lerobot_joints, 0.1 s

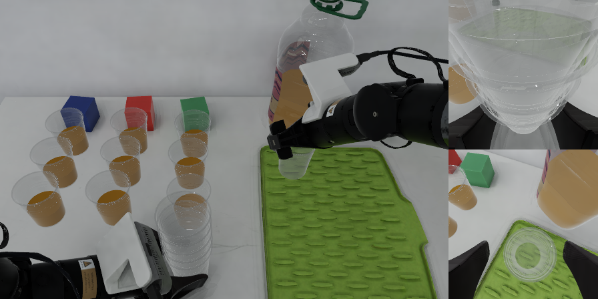R joints 22 111 -75 8 16 -9, 471 -100 98, 62 27 -74, 40 -92 0, 86. L joints -16 110 -25 53 -59 -12, 280 70 30, 40 -80 -44, -89 -45 0, 52. Camera 27 19 511, 70 0 -71, 0 -100 0
{"right_j1.pos": 22.2, "right_j2.pos": 110.9, "right_j3.pos": -74.7, "right_j4.pos": 8.2, "right_j5.pos": 15.8, "right_j6.pos": -9.4, "right_grip.pos": 96, "left_j1.pos": -15.7, "left_j2.pos": 110.4, "left_j3.pos": -25.2, "left_j4.pos": 53.2, "left_j5.pos": -59.2, "left_j6.pos": -11.5, "left_grip.pos": 59}

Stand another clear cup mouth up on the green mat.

{"right_j1.pos": 25.3, "right_j2.pos": 106.5, "right_j3.pos": -80.9, "right_j4.pos": 13.9, "right_j5.pos": 32.4, "right_j6.pos": -21.5, "right_grip.pos": 96, "left_j1.pos": -15.7, "left_j2.pos": 110.4, "left_j3.pos": -25.2, "left_j4.pos": 53.2, "left_j5.pos": -59.2, "left_j6.pos": -11.5, "left_grip.pos": 56}
